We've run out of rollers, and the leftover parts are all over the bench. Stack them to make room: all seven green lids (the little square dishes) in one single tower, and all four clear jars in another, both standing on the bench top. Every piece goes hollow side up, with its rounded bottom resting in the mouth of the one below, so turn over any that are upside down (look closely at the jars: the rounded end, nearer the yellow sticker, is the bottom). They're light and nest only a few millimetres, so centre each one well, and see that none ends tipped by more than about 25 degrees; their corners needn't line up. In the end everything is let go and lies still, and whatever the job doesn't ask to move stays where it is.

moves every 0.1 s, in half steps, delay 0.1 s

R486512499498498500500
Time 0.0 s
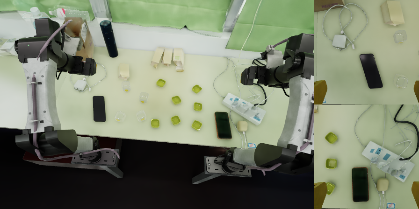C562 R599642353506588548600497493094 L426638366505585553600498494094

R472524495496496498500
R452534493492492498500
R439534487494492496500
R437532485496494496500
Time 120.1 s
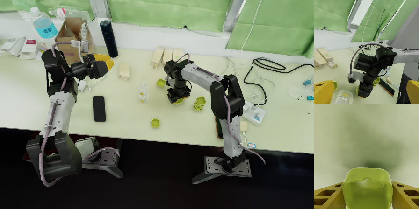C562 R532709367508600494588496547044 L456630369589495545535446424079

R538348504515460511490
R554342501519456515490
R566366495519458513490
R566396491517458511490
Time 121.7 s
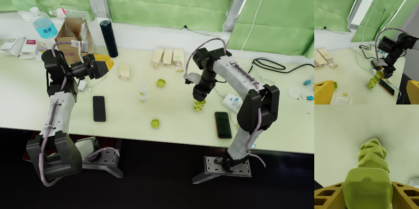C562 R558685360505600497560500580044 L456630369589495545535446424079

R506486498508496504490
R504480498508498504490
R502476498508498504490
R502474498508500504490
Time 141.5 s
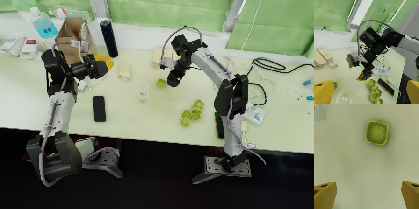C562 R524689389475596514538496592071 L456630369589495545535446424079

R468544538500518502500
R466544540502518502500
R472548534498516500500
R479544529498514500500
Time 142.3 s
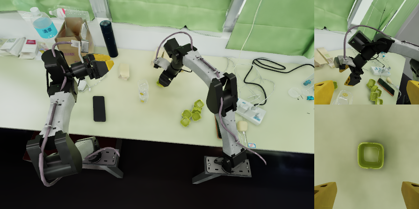C562 R516697395473595518550498587071 L456630369589495545535446424079

R489538519500506498500
R491538517500506498500
R495540514498506496500
R498538508496504494500
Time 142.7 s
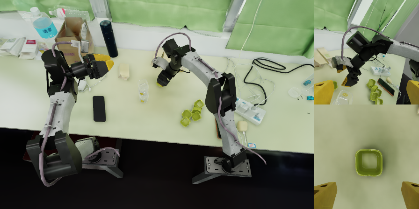C562 R514698397472594520552497586071 L456630369589495545535446424079

R500538506496502494500
R500532508498502494500
R502530508
R502530508
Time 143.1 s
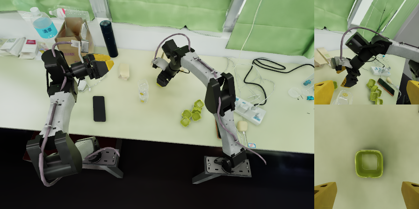C562 R514700397473594520552497585071 L456630369589495545535446424079

R500524506
R500512506
R498498506
R496492506
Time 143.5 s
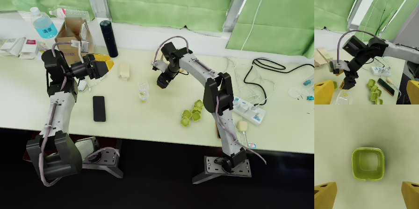C562 R514704397475595518553498585071 L456630369589495545535446424079

R496494504
hold
hold
hold
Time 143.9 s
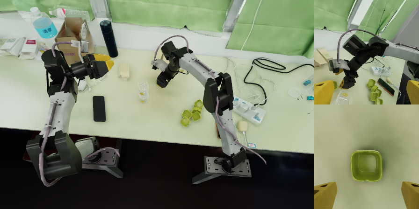C562 R514703398475595519553497585071 L456630369589495545535446424079

R492518504
R484530507
R484538505
R488538501
R490528503
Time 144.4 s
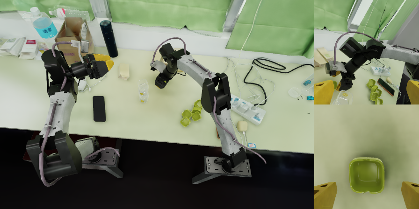C562 R512708399475595519553497585071 L456630369589495545535446424079

R492522504
R494520504
R496518502
R496516502
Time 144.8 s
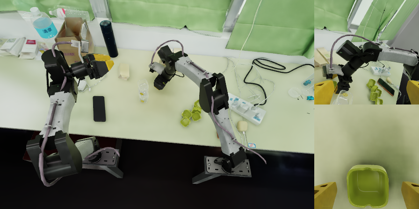C562 R510711399475595519553497585071 L456630369589495545535446424079

R496516502
R496518500
R498514500
R500508498
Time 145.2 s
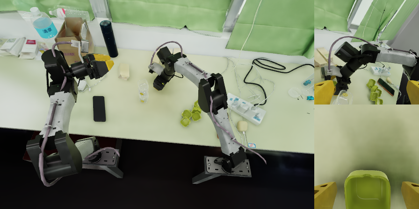C562 R509713400475595519553497585071 L456630369589495545535446424079

R502504498
R502504498
R502504498
R502504498
R502504498
R502504498
R502504498
R502504498
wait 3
R502502498498500500465
R502504498498500500465
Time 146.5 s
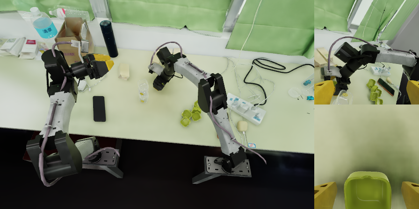C562 R509714400475595519553497585062 L456630369589495545535446424079

R502504498498500500484
R502502498498500500493
R502502498498500500493
R502502500498500500493
R502484500
R500466500
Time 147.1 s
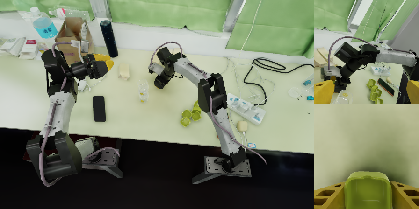C562 R509714400475595519553497585044 L456630369589495545535446424079

R510438493500504502490
R518412491506506504490
R544388470506512506490
R570358452510516505490
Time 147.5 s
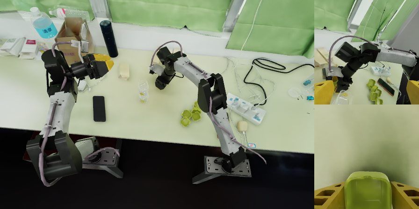C562 R512712396478597514554500584044 L456630369589495545535446424079

R554372469512514507490
R566378468514516507490
R584400452508518504490
R589412443506518502490
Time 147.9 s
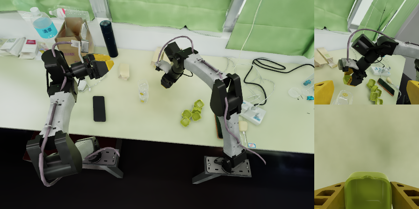C562 R520697388477596517559500581044 L456630369589495545535446424079

R580406454510516503490
R574412454510516503490
R556434465508512502490
R558440463508512502490
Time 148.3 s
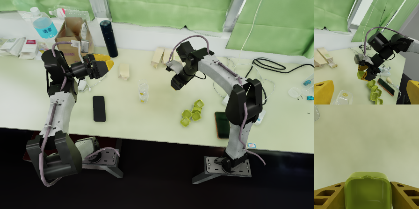C562 R531687380478596519564499576044 L456630369589495545535446424079

R564442459506512500490
R575436450506514500490
R560438465510512501490
R560442461510512501490
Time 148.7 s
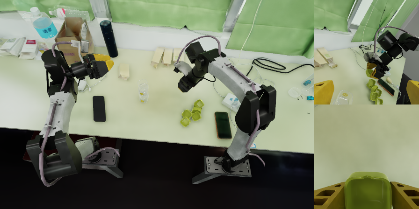C562 R539681373480596520568499573044 L456630369589495545535446424079

R566450452506512502490
R575450446506512500490
R560452459508510502490
R552460461508508502490
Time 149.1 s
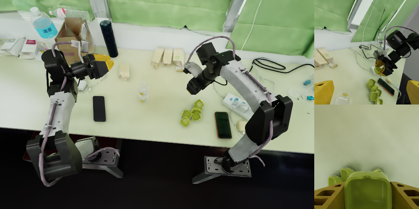C562 R548676366481596522573499569044 L456630369589495545535446424079

R548472463506506502490
R548478461506506500490
R540478468506504502490
R532478470506502502490
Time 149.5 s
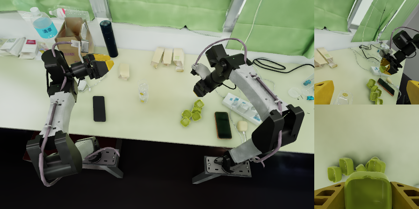C562 R554674362482596523576499565044 L456630369589495545535446424079

R529480474506500502490
R521488477506500502490
R517494481506498502490
R513498485506498502490
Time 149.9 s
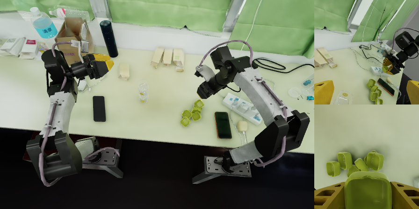C562 R558673359483596523577499563044 L456630369589495545535446424079

R511498489508498502490
R511496489508498502490
R510490491508498502490
R510484493508498502490
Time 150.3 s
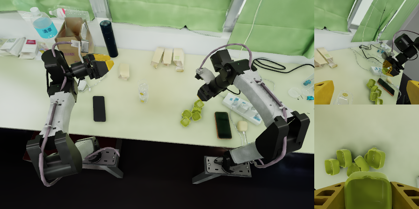C562 R558676358483596522577499563044 L456630369589495545535446424079

R508482496510498501490
R508482496510498501490
R508482496508498502490
R508482494508498502490
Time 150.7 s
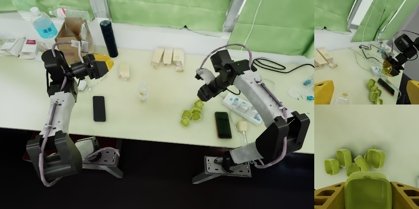C562 R559676358483596523577499563044 L456630369589495545535446424079

R508486496508498502490
R504492496
hold
hold
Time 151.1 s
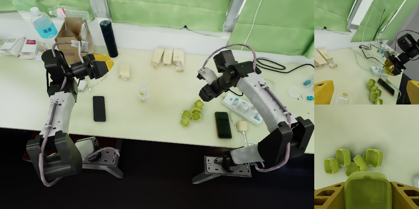C562 R560674357482595526577497564044 L456630369589495545535446424079

hold
R484514497
R470524492
R449536483
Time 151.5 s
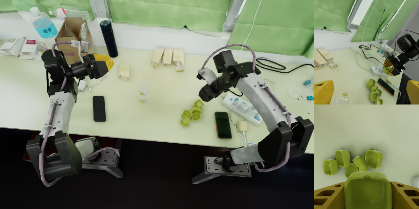C562 R559675357482595527577496564044 L456630369589495545535446424079

R433540477
R429540476498506498490
R455528482496510498490
R457532484496512498490
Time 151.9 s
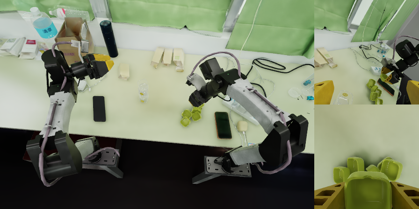C562 R548681354480594527574497567044 L456630369589495545535446424079

R449540485498512496490
R433552477496508496490
R451548483494510494490
R455552484494512494490
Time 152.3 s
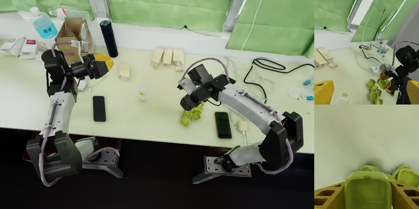C562 R538685351478594528574497567044 L456630369589495545535446424079

R449554485496510494490
R439564479496508494490
R457554482494510492490
R461560484494510492490
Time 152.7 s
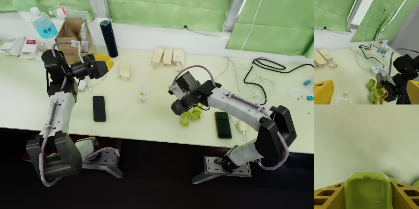C562 R529692349478594527574498567044 L456630369589495545535446424079

R459564486498510494490
R457572482496508494490
R473560483496508492490
R483554489496508492490
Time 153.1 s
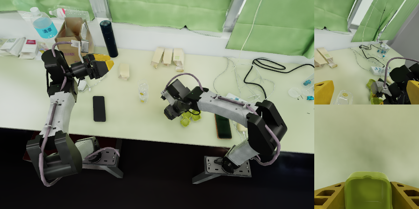C562 R522700347479594527575498566044 L456630369589495545535446424079

R490550493498508492490
R492552492498506492490
R496544492498506492490
R500540494498504492490
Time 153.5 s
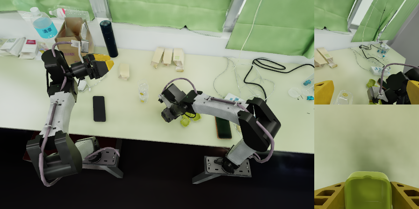C562 R519706346479594527576498565044 L456630369589495545535446424079

R500536494500504494490
R502538494498504494490
R502534492498504492490
R502534494498504492490
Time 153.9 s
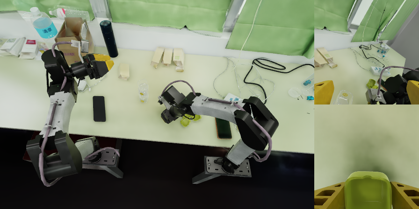C562 R519709346479594527576498565044 L456630369589495545535446424079

R500534494498504494490
R502534494498504494490
R504530492498504492490
R502524492498504492490
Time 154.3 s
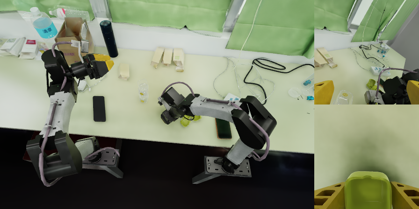C562 R519712346480594527576498565044 L456630369589495545535446424079

R500520494498504494490
R500518494498502494490
R502518494498502494490
R500518496500502494490
R500514496
